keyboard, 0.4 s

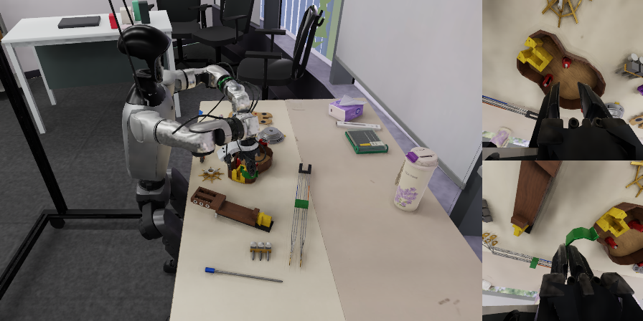R 31 658 839, 12 99 -6, -21 8 97, 4. L 5 682 1019, 4 100 -8, -34 9 94, 28. Camera 768, 0 59 81, 100 0 0

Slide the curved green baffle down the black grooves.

R> x4 L> a10 f4 s8 i3 e5 j1
